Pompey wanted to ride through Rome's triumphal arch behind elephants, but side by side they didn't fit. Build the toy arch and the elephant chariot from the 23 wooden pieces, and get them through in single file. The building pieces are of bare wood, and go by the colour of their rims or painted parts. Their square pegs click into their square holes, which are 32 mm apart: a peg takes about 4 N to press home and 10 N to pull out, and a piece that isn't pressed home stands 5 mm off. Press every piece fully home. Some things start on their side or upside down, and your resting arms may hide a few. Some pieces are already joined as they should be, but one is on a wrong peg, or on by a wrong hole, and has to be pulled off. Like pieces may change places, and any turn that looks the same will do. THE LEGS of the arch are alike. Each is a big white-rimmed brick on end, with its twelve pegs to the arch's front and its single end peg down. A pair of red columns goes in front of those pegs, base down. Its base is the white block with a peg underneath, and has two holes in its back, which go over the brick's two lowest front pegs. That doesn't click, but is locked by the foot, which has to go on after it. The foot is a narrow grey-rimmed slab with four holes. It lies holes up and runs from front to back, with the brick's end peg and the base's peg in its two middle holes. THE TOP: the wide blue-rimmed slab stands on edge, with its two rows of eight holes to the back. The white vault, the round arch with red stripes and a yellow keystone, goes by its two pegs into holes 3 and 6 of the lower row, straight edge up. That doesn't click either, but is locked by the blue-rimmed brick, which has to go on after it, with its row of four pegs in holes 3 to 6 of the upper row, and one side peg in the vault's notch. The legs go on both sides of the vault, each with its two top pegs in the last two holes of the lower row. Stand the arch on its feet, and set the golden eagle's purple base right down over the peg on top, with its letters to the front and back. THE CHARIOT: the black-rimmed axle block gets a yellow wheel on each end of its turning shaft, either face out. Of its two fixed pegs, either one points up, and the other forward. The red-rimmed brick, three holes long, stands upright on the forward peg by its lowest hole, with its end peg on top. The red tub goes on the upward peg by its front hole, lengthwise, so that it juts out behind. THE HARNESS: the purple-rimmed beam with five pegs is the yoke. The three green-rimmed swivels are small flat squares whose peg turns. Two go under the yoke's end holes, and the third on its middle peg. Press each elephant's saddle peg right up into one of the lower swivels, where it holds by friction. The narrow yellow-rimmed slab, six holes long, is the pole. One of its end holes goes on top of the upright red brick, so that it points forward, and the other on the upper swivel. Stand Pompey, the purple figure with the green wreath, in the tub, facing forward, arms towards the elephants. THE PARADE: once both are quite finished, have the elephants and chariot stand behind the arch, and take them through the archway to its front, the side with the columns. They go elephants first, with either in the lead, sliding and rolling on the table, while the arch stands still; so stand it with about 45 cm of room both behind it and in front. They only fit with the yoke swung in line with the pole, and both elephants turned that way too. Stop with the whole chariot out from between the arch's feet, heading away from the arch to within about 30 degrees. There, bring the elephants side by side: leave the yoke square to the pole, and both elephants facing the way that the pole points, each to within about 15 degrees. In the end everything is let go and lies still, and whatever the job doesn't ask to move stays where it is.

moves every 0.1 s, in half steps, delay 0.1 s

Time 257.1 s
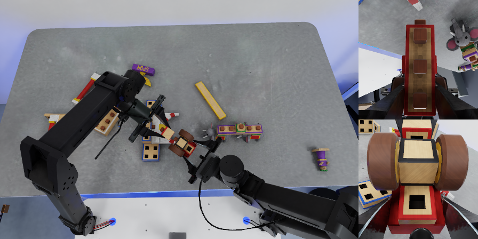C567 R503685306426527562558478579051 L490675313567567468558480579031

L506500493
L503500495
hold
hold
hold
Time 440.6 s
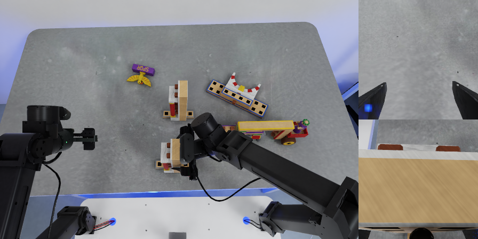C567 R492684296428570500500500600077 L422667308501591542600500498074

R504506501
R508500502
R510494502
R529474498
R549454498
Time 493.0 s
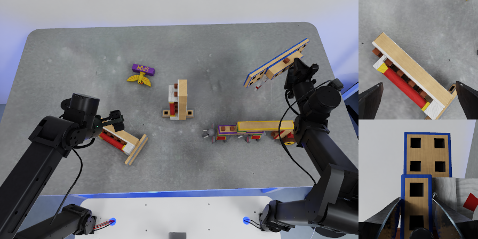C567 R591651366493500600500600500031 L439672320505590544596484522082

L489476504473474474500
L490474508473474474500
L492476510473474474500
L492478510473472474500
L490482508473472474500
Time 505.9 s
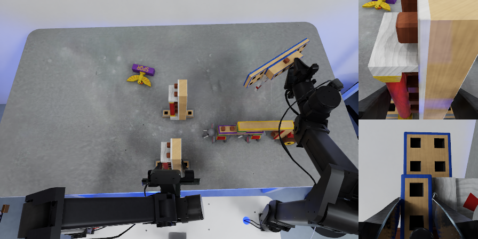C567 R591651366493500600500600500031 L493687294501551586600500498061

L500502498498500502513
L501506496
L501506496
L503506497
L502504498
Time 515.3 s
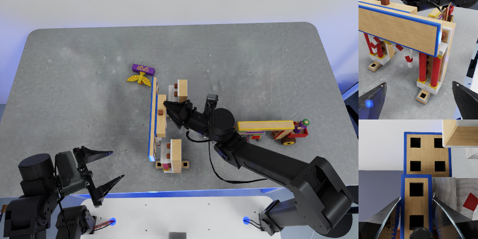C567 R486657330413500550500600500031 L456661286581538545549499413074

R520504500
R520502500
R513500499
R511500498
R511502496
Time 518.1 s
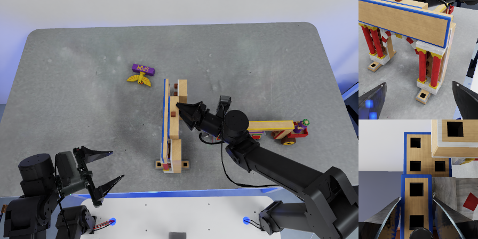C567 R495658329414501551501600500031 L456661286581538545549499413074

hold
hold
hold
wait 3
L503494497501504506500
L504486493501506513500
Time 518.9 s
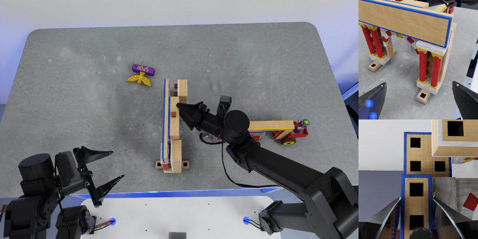C567 R496658329414501550501600500031 L456662286581539544548499412074

L504472489503512525500
L504466482505516534500
L502470482506520538500
L497478483508520539500
L496486491508522539500
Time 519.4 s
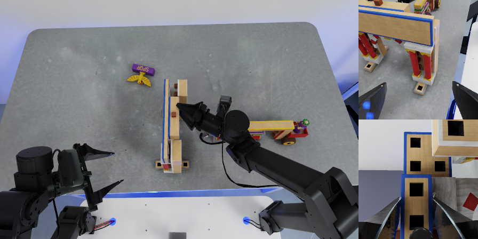C567 R496658329413501550501600500031 L457655282577554535534511407074

L497490495510524539500
L496494501511524537500
L495494503512524537500
L497496505513526535500
L498496508513526535500
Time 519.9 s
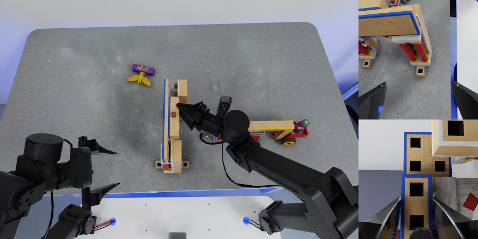C567 R496658329413501550501600500031 L458652281565572524509524403074

L500496508513526534500
L502496511515528534500
L504496511516528532500
L503498513516528532500
L505496513516528532500
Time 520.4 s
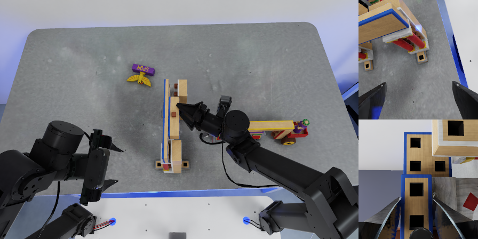C567 R496658329413501550501600500031 L459651282550585518478533408074

L507496514516530532500
L509496514516530530500
L511496515516530530500
L513496515517530528500
L515498515518530528500
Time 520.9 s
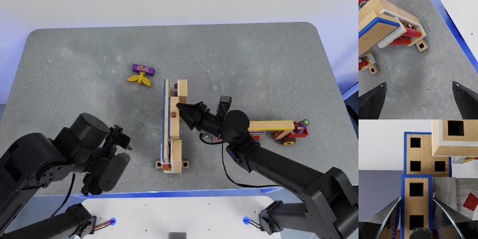C567 R496658329413501550501600500031 L462651285534593518449534421074

L517496514518530528500
L522496513518532528500
L524496513518532528500
L524496513518532528500
L528496512519530527500
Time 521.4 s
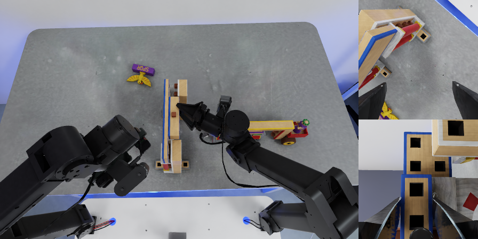C567 R496658329413501550501600500031 L468650288519595523423529443074

L530498511519530527500
L535500509519532527500
L537500510521532527500
L543502509521532525500
L547506508521532525500
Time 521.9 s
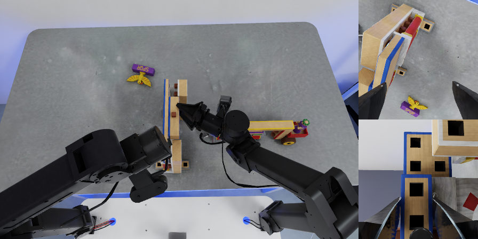C567 R496658329413501550501600500031 L477650289508594533407519469074

L550510505521530525500
L548510504520528521500
L538506504515520515500
L527508508512514511500
L520514510509510508500
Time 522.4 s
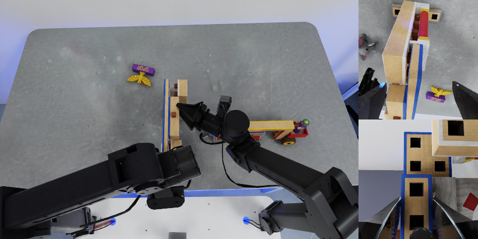C567 R496658329413501550501600500031 L488652289502590544401507492074

L516516510509510508500
L513516507507508508500
L511514506507506508500
L510514508505506507500
L511516506505506507500
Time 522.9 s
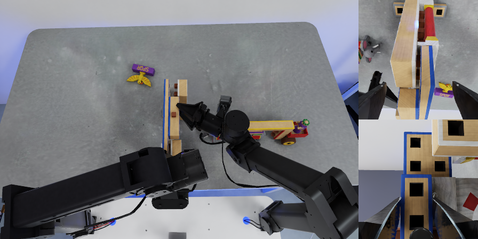C567 R496658329413501550501600500031 L491655290502588548400503499074

L511514506505506507500
L507510506505502505500
L503506505
L499504504
L499504504
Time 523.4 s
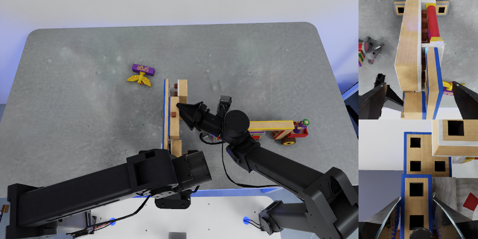C567 R496658329413501550501600500031 L493657291502587549400502502074

L499504504
L500504502
hold
hold
hold
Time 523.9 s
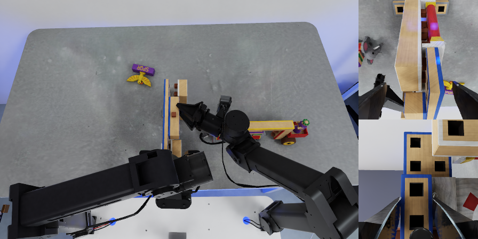C567 R496658329413501550501600500031 L493657291501587550400501502074

hold
L499506504
L499510506
L499522512
L501528516
L501520513
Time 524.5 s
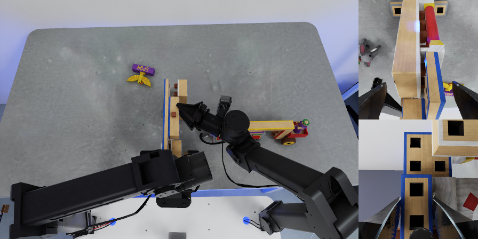C567 R496658329413501550501600500031 L493661292500587550400499501074

L504514511503502497500
L502514511
L502514511
L502508509
L502506509
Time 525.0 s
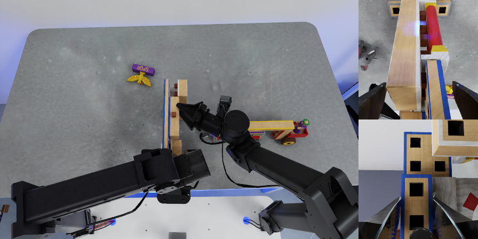C567 R496658329413501550501600500031 L493665295501586551400500502074

L500508508
L500510508
L500508508
L501504506
hold
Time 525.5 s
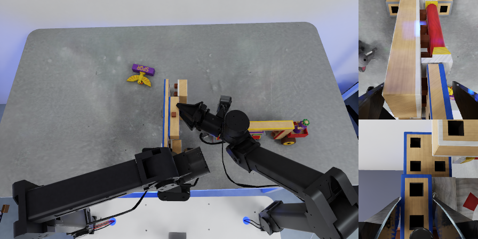C567 R496658329413501550501600500031 L493668297501586551400500501074

hold
hold
hold
L500498500500502500460
L500498498500500500460
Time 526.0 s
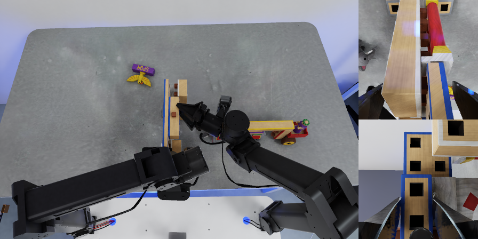C567 R496658329413501550501600500031 L493668297501586551400500502068

L500500498500500500460
L498500500500500502460
L498500502500500502460
L498500500500500502460
hold
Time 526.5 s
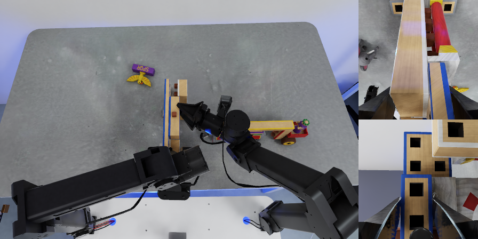C567 R496658329413500550501600500031 L493668297502586551400501502047

hold
hold
hold
hold
R503500505 L501500504
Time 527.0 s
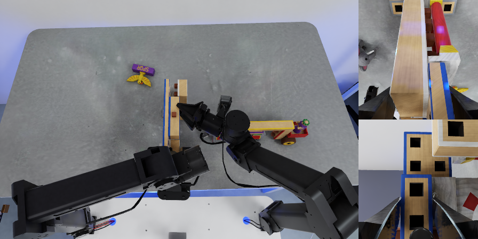C567 R496657329413500550501600500031 L493668297502586551400501502047

R504500509 L505498507
R506500509 L506496509
R508500512 L508496512
R507500514 L510494512
R507498514 L509494514
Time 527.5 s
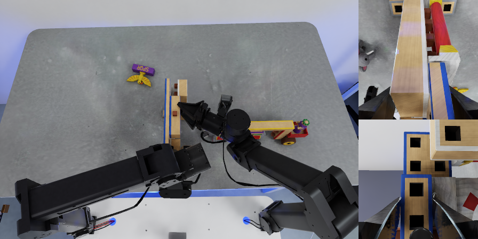C567 R496658330413500550500600499031 L494668298501587550400500502047

R509498514 L509494514
R510498512 L509494514
R508498512 L510492512
R506498511 L508492512
R504498511 L506492511
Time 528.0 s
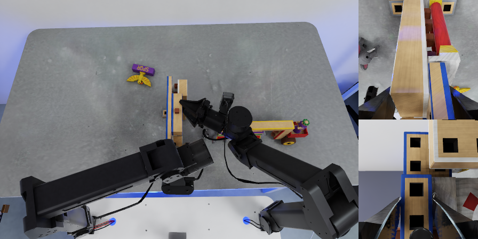C567 R498658332413500550500600499031 L495668300501587549400500501047

R502498511 L504494511
R502498509 L502494509
R503498507 L503492507
R503498505 L503492505
R503498505 L503494505
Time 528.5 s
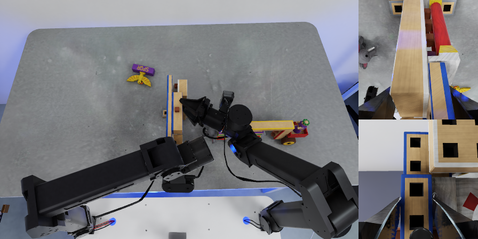C567 R498658333413500550500600499031 L495668301500587549400500501047

R503498505 L503494505
L503494505
L502494502
L502496502
L500496502
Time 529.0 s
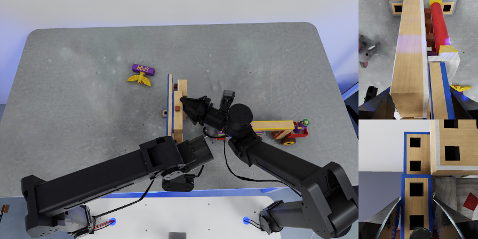C567 R498657334413500550500600500031 L496668302501587550400500502047

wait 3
R502504498 L504498501
R506504499 L508498502
R508504500 L508498502
R509504498 L508500500
R509506498 L508500500
R509506498 L509500498
R507508497 L509502498
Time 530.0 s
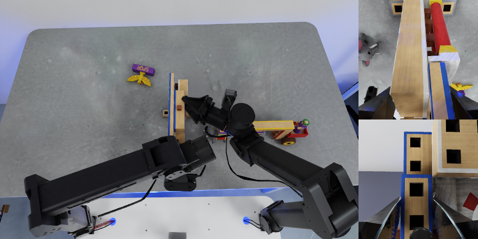C567 R500657334413500550500600500031 L497667302501586551400500502047

R507508497 L507502497
R507510497 L506502499
R507510497 L506502499
R505508497 L504502499
R502508498
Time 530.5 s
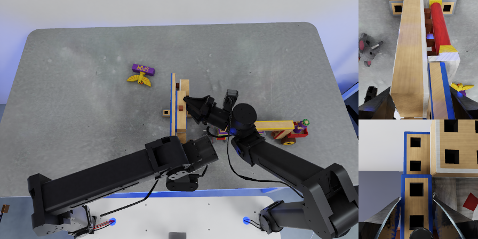C567 R501657334413500550500600501031 L498668302501586551400500502047

R502506498
R500506498
R500506498
R502504498
hold
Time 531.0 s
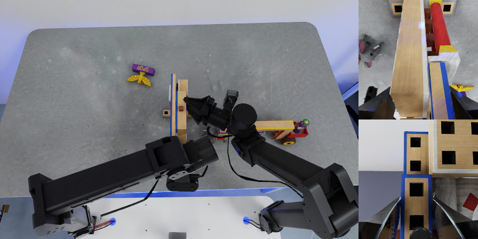C567 R501658334413500550500600500031 L498668302501587550400500502047

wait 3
L500502502
L500506502
L500506500
L500506500
L500506500
L500506500
L500504500
L500504502
L500504502
L500504500
L500504500
hold
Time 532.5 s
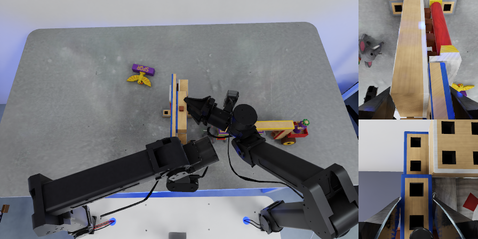C567 R501658334413500550500600500031 L498668302501586551400500502047

hold
L500504498
L500504498
R498502500500500500514 L502504498498500500516
R498502500500500500511 L502502498496500499516
R500500500500500502509 L500502498496500499514
R500494502 L499504494
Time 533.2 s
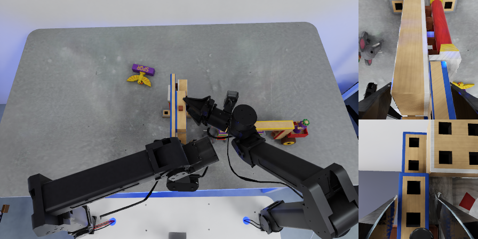C567 R501659334413500550501600502041 L498668302501585552400500502061

R498494502 L502504492
R498496500 L501502494
R498496500
R507496497 L499474484
R514498493 L500448469
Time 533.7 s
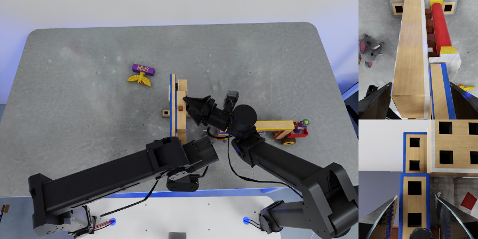C567 R501658334413499550500600500041 L499668302501586550400500502062

R514500493 L498452471
R534498483498500498500 L486466479499488496500
R557492473497502495500 L481470484500476492500
R548494477 L484474488500478490500
R517482496494506489500 L481478494501474486500
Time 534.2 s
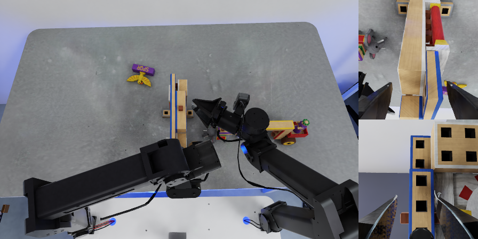C567 R509655330414499552500600501041 L498658296501587550400504495062

R497464512490510481500 L478480497500466482500
R491450525489516473500 L476478497499460477500
R488458526489516467500 L476480499499460475500
R488482528486518460500 L476482499499460475500
R486490528487516456500 L476482499499458475500
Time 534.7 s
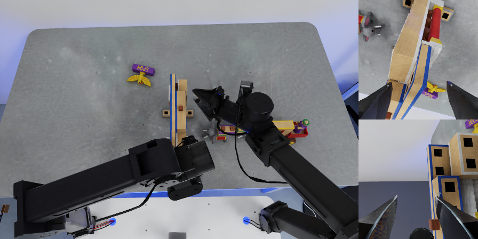C567 R508645333420516557515599495041 L493654295501587550406518470062

R488500526490514453500 L478488497499458475500
R491504523490512451500 L478490497499458475500
R492510517492510451500 L480492500497458475500
R495512513494506452500 L480494500497458477500
R498514510494504450500 L482496500497458477500
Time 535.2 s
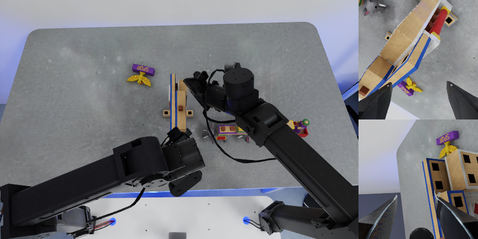C567 R503642339435545561547587486041 L488651295501587550425534443062

R499512506496502450500 L484494499499460475500
R502514500496502450500 L484494499499460475500
R504516499496500450500 L484496499499458475500
R509514498498498451500 L485498501497458475500
R509514496498496451500 L485498501497458475500
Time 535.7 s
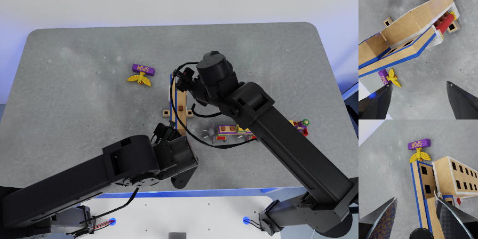C567 R501643340454566560574565485041 L485650295501587549452544424062

R509516494498494451500 L487496501499458475500
R509518494500494451500 L488496499499458475500
R509520496501492449500 L487498501499458475500
R507520497501492449500 L485498501499458475500
R502528500500490451500 L487498501500458473500
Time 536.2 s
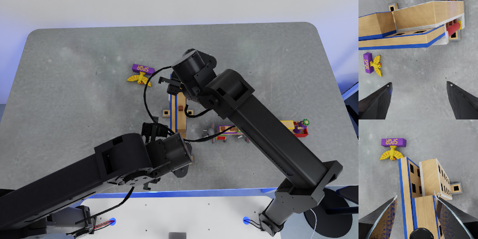C567 R501646339476578558593535490041 L482649295501587548486548413062

R499536504500490451500 L489498502500458473500
R496550518501490455500 L491496502500458473500
R496562528503490458500 L491498502500458473500
R502542521502494472500 L491498502500458473500
R504526509499498485500 L491498504502456474500
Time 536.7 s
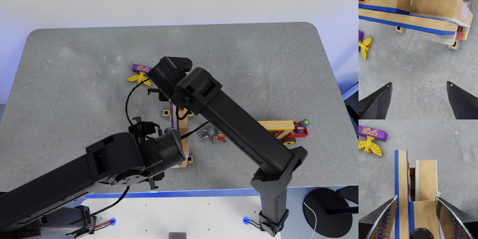C567 R498653342496581559600505500041 L479649295502588548522546414062

R505524503493500492500 L491498504501456476500
R510522502493502492500 L491498504501458476500
R508524500493502492500 L489498504501458476500
R508524500493502492500 L489498504500458473500
R508522500495502493500 L491498504500458473500
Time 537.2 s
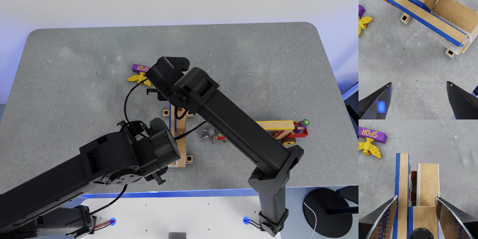C567 R497654343496580560600504500041 L476649295501588547555539426062

R508518500495502493500 L493498505502458474500
R508518500495502493500 L493498505502458474500
R508518500495502493500 L493498505502456474500
R508518500495502493500 L491498504502456474500
R508518500495502493500 L491500504501458476500
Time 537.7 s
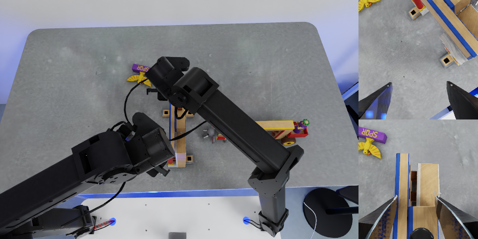C567 R497654343496580560600504500041 L474650295502588547581526447062

R508518500495500493500 L491498504501458476500
R508518500495500493500 L493498505501458476500
R508518500495502495500 L493500505501456476500
R508520500495502495500 L491500506502456474500
R508520500495502493500 L491500506502458474500
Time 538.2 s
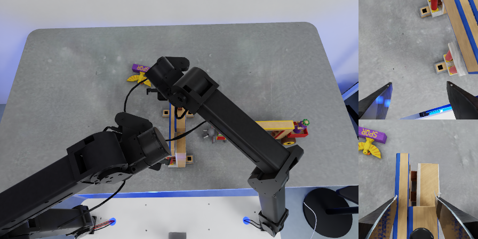C567 R497654343496580560600504500041 L473650295502589546596510476062

R508520500495502493500 L491498506501458476500
R508518500495502493500 L493500505501458476500
R508518500495502493500 L493500505501458476500
R508518500495502493500 L491500504501458476500
R508518500495500493500 L491500506501456476500
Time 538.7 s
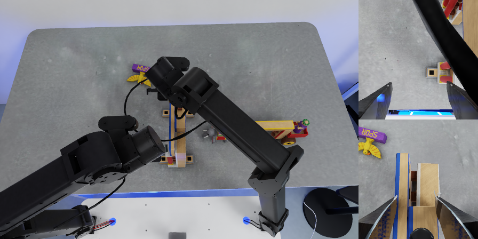C567 R497654343496580560600504500041 L471651295503589546599493507062

R508518500495500493500 L491502506501456478500
R508518500495502495500 L492502507503458478500
R508520500495502495500 L492502507503458476500
R508520500495502493500 L491502506503458476500
R508520500495502493500 L491502506501458476500
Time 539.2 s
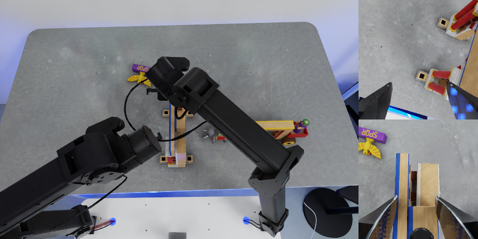C567 R497654343496580560600504500041 L470652296504589546589476538062

R508518500495502493500 L492502507501458478500
R508518500495502493500 L492502507501458478500
R508518500495502493500 L492504507501458478500
R508518500495502493500 L492506507501458478500
R508518500495502493500 L494506507501458478500
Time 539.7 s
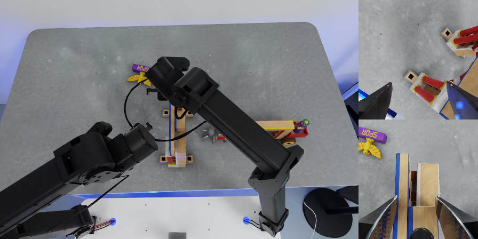C567 R497654343496580560600504500041 L468653296504589546568464564062

R509518498495500493500 L494506507501458478500
R509518498495500493500 L494508507501458478500
R508520500495502493500 L494508507501458478500
R508520500495502493500 L496510507501458478500
R508518500495502493500 L496510509501456478500
